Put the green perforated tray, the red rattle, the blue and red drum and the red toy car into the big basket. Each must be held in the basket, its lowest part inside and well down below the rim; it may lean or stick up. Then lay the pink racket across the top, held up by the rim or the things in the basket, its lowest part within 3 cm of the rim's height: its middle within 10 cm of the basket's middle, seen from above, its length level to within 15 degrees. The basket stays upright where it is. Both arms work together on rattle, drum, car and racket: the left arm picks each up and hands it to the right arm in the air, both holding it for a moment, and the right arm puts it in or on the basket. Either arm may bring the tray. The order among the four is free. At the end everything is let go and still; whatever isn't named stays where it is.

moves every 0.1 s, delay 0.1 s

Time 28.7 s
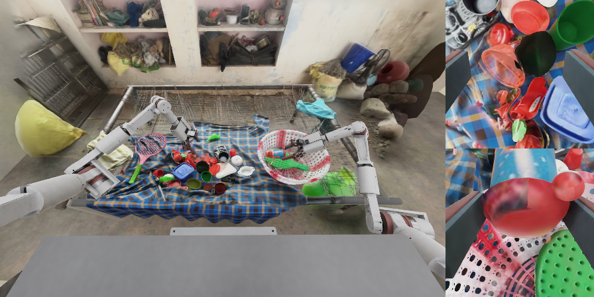C552 R576662369430571509513500599056e627632280 L457664384534594502474511404066e379607315 E500552

R538539497499502499490 L443529516496505510500
R529546498 L450525514497504509500
R523550498 L456521512498504508500
R517548498 L469515508498503506500
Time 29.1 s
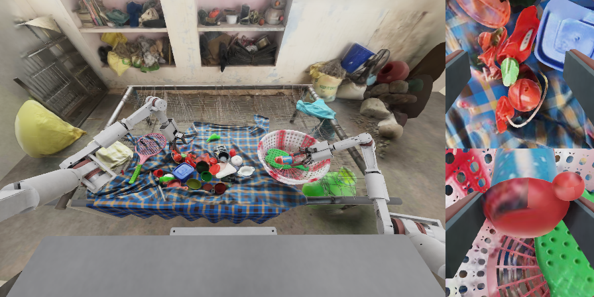C552 R591678369430571511515500599056e632632276 L434676390521598495465503406066e377602317 E500552

R514545498500501500490 L480510506499502504500
R508535499 L491504503
R503528499 L498501501
R501518500
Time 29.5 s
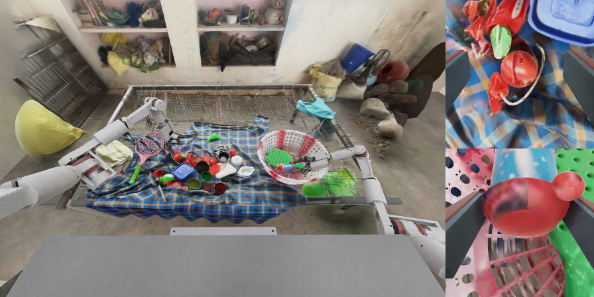C552 R597695368431572511516500599056e632633274 L427679392516598493462500407066e377600319 E500552

R500511499
R500504500
hold
hold
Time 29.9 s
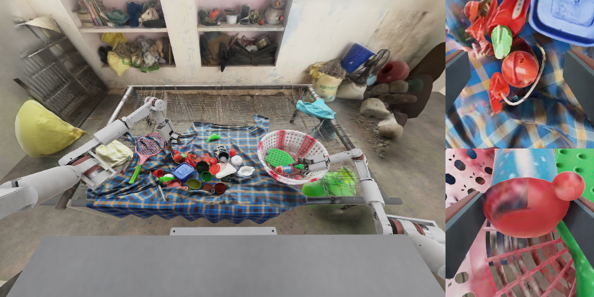C552 R597700368431572511516500599056e631633275 L427679392516598493462500407066e377600319 E500552

hold
R500501500500500500517 L497507500
R500501501500500500517 L495513501501499500500
R500501500500500500515 L492523502503498500500
R500500500500500500505 L489532502504499501500
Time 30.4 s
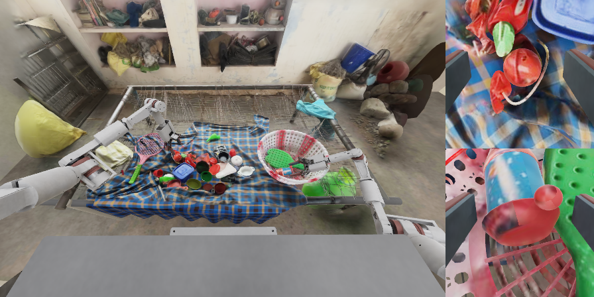C552 R597700368431572511516500599069e631633275 L426682393516599495463502407066e377601318 E500552

R502496500 L489538500503499501500
R503492500 L492540500502499501500
R504484499 L496533500
R504477499 L500525499
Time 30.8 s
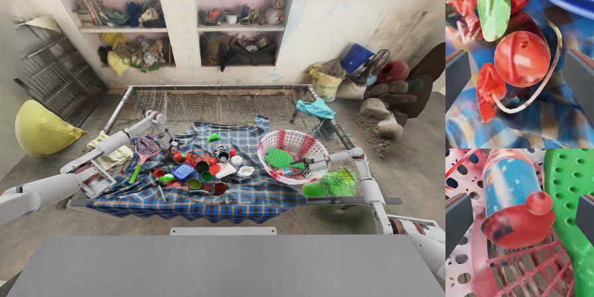C552 R597697368431572511516500599071e632633275 L422697394515599500465505407066e376606314 E500552

R494471500 L502516499
R483466501500498500500 L501510499
R468464503500497500500 L501505500501500500460
R457464505500497500500 L500502500501500500460
